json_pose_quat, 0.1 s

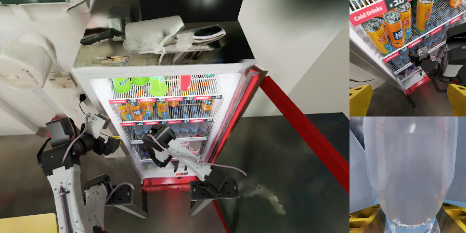R 385 27 -148, 97 -8 -23, -8 -100 -1, 54. L 186 190 221, 65 -41 -64, -54 -84 -2, 85. Camera -151 -48 852, 53 -3 -84, -6 -100 0
{"right": {"position": [0.385, 0.027, -0.148], "rotation": [0.023, 0.782, -0.036, 0.621], "gripper": 0.054}, "left": {"position": [0.186, 0.190, 0.221], "rotation": [0.112, 0.867, -0.258, 0.411], "gripper": 0.085}}

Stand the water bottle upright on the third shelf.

{"right": {"position": [0.388, 0.030, -0.156], "rotation": [0.016, 0.790, -0.014, 0.612], "gripper": 0.035}}
